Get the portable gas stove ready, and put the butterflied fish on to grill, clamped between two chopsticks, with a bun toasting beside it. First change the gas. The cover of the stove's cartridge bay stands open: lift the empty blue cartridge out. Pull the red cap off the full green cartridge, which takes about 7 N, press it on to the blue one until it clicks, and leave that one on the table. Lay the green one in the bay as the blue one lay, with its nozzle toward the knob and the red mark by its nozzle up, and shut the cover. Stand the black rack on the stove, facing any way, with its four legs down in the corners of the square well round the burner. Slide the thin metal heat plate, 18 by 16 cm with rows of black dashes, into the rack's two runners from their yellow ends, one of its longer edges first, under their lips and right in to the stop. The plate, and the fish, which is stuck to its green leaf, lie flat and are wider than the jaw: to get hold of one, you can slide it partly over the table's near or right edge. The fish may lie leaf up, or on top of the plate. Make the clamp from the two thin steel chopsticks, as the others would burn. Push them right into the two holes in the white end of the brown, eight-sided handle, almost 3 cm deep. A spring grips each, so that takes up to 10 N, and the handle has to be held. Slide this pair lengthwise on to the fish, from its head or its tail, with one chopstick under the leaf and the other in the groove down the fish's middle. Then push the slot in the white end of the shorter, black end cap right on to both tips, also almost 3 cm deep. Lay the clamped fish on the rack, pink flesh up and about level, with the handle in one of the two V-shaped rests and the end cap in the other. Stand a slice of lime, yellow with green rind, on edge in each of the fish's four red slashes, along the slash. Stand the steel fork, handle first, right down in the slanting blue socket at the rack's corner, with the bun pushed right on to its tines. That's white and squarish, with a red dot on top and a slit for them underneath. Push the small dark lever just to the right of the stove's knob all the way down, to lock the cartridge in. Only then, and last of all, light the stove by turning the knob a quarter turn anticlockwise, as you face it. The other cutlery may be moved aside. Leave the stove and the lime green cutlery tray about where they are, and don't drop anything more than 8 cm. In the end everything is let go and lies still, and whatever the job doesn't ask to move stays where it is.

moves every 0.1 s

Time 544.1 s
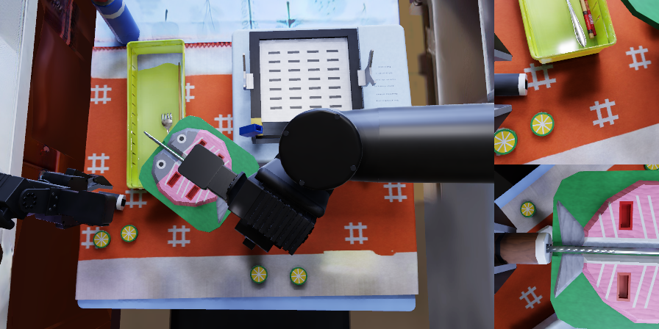C579 R505669259500600500557500582030e578587263 L429694269528596505484510402046e380604196

L495503504495499502500
L495503503494499501500
L495502504494499501500
L496502503495499501500
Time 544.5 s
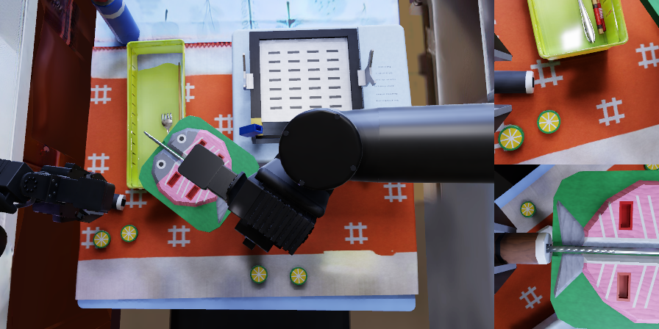C579 R505669259500600500557500582030e578587263 L427696270526596497485502401046e382606199

L498501503
hold
hold
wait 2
L500511499
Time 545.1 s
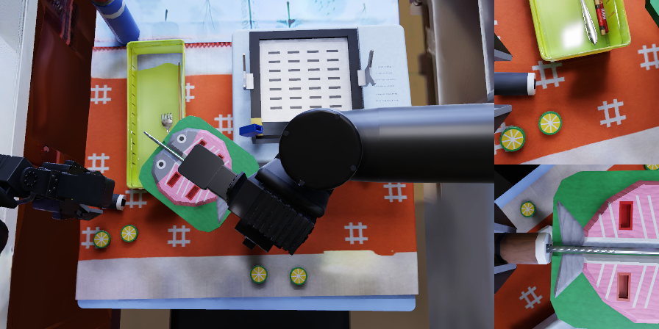C579 R505669259500600500557500582030e578587263 L427696271526596497485501401046e383608200

L500519500
L501517499
L501513501
L500512501500501500500
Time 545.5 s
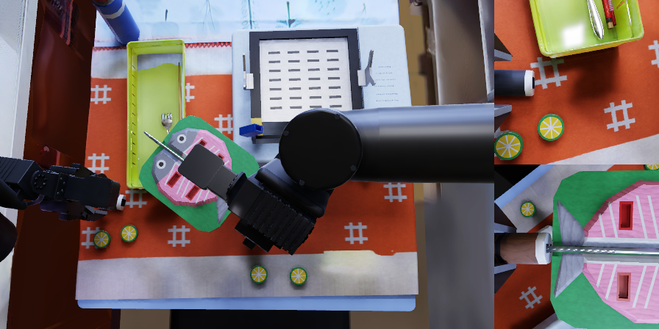C579 R505669259500600500557500582030e578587263 L427703270526596496485500401046e385611200

L501512500
L501509501
L501507501
L500506501
